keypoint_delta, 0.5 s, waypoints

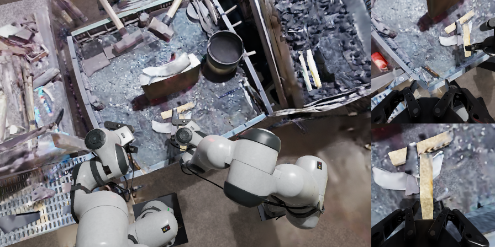R -9 1262 150, -1 100 9, 100 0 3, 65. L -288 1042 75, -1 100 -1, 98 0 -18, 84. Camera 1304, 0 98 18, 100 0 0

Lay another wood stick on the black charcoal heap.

R493521507496499500496502500 L500500500496499501505500499
